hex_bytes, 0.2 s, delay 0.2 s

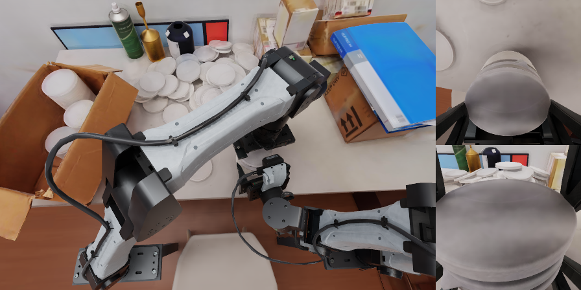R 102 529 179, -30 26 92, 95 0 31, 88. L 97 465 193, -1 100 -2, 95 2 31, 84. Camera 590, 1 92 40, 100 -1 0

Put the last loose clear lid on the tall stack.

8008008008008008003A97FF80180E80C7F97F9399
